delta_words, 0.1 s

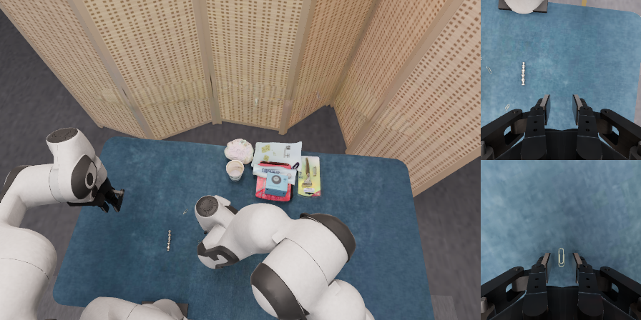R -102 1162 261, 0 100 0, 90 0 -43, 28. L -427 911 282, 2 97 -25, -100 1 -3, 29. Camera 1185, 0 90 45, 100 0 0

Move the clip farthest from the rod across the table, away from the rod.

R left 1 down 5 open 1 L left 1 tipnear 1
